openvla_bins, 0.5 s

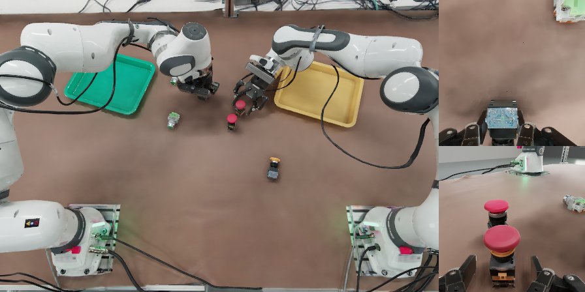R 86 -151 1012, -57 80 17, -77 -60 22, 69. L -67 -224 1048, 2 32 95, -96 -26 10, 37. Camera 936, -2 -33 -95

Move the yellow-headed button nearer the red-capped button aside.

132 116 111 128 128 128 204 127 123 111 128 128 128 0
